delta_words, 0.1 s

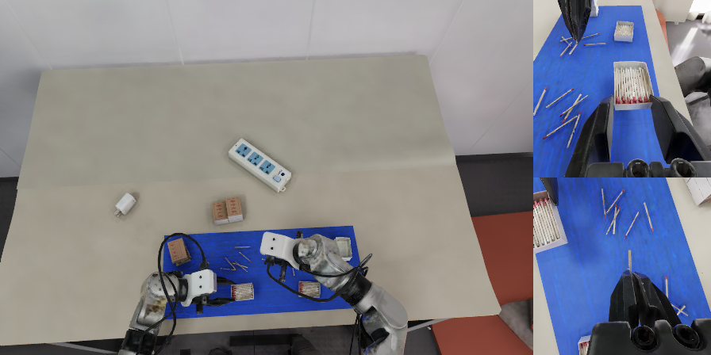R 26 964 256, -53 84 12, 19 -2 98, 1. L -72 965 181, 88 48 5, 6 -1 -100, 31. Camera 1020, 1 90 44, 100 -1 0

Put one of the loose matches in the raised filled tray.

R left 28 up 21 near 18 tipaway 2 ccw 8 tipleft 1 close 1 L right 0 close 1
